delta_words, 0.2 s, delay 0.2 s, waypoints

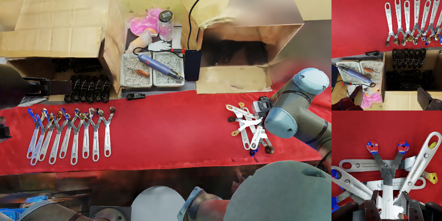R 387 719 244, 1 100 0, -11 0 99, 41. L -270 360 204, 4 87 49, -100 2 4, 88. Camera 788, -1 93 37, 100 1 0

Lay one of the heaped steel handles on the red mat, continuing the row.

R left 14 down 20 near 4 tipnear 1 open 1
